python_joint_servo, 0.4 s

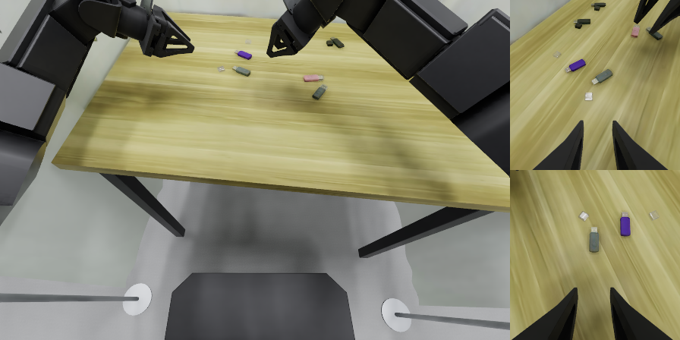R joints -64 19 56 -68 -62 22 66, 700 -24 96, 30 51 -81, 87 -50 1, 33. L joints 55 -28 -31 56 58 -58 -56, 705 171 100, 34 -73 -60, -91 -42 -1, 28. Torso joints 140. Base. Camera 219 23 395, 50 -1 -87, 0 -100 1
right.servo_j([-1.118, 0.329, 0.980, -1.183, -1.075, 0.380, 1.150])
right.gripper.move(0.033)
left.servo_j([0.952, -0.497, -0.533, 0.986, 1.013, -1.005, -0.982])
left.gripper.move(0.028)
torso.move(0.140)
base.move(0.000, 0.000, 0.000)

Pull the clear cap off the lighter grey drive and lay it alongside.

finish()
